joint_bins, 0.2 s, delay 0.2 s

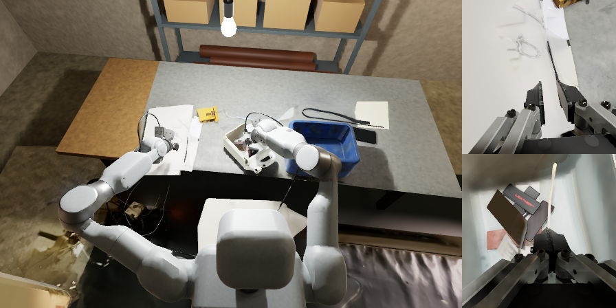R joints 43 85 -115 54 139 -34 0, 732 -24 57, 38 19 -90, 47 -88 2, 2. L joints -52 -30 98 -90 -120 31 -21, 650 351 139, 58 -6 -81, -9 -100 0, 18. Camera -115 38 1240, 55 2 -84, 3 -100 -1

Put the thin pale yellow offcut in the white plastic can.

117 128 133 119 119 129 130 0 128 128 128 128 128 128 128 47
